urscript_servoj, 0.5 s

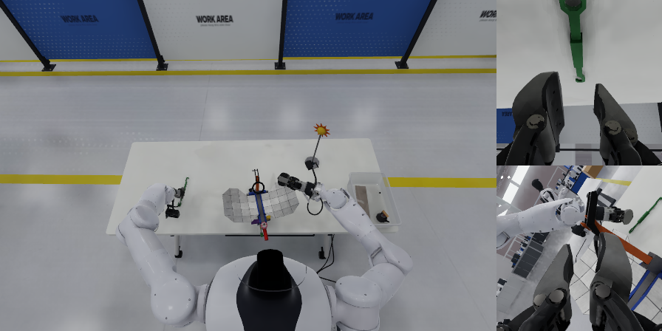R joints -39 -44 35 -83 32 -33 30, 509 -75 318, 34 93 12, 59 -11 -80, 22. L joints -9 -50 60 -53 145 10 13, 578 438 57, 50 -7 -87, 14 99 0, 26. Camera -94 26 1335, 55 3 -84, 2 -100 -3
servoj([-0.6769, -0.7752, 0.6148, -1.4434, 0.5504, -0.5761, 0.5236]) # right
rq_move(208) # right
servoj([-0.1583, -0.8803, 1.0510, -0.9327, 2.5275, 0.1758, 0.2201]) # left
rq_move(198) # left

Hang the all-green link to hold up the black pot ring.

rq_move(206) # right
servoj([0.0513, -1.0126, 0.9957, -0.6218, 2.4582, 0.2704, 0.2569]) # left
